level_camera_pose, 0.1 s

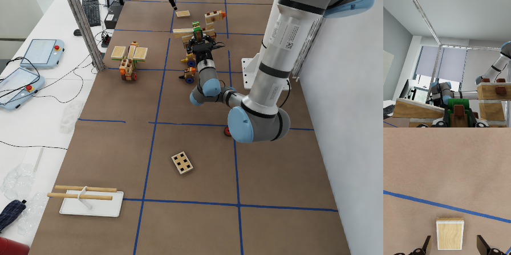R -123 935 1733, 37 93 9, -23 0 97, 77. L 29 675 1011, -17 -25 95, 98 -18 13, 32. Camera 1007, 0 82 58, 100 0 0
R469734683537593509477500597077 L507669503483475595598482513032

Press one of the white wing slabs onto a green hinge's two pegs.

R472738683537592509477500597078 L507669503483475595598482513000
